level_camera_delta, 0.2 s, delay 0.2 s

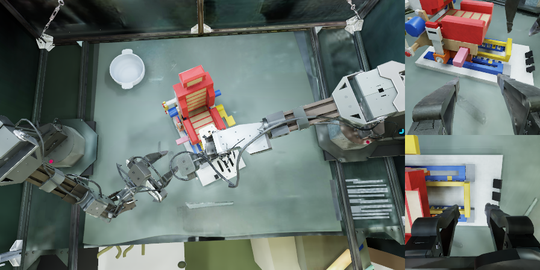R 45 763 137, 1 100 3, 42 3 -91, 34. L -101 779 128, 69 32 65, 69 -5 -72, 51. Camera 861, -1 97 26, 100 1 0

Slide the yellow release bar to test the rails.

R498499501500500502499 L500506502503501502501
